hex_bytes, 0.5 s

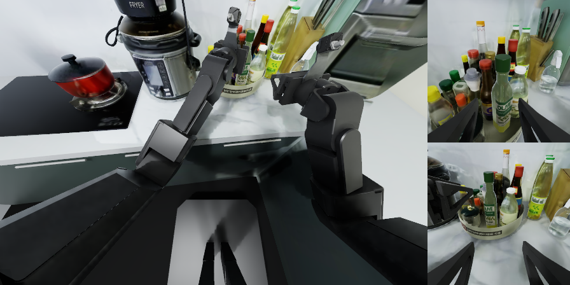R 206 208 343, -20 20 96, 98 0 20, 59. L 86 197 480, 46 10 88, 89 1 -46, 49. Base. Camera 424, 0 87 50, 100 0 0

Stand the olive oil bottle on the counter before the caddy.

80080080080080080068885484FA337F28297F3822800800800
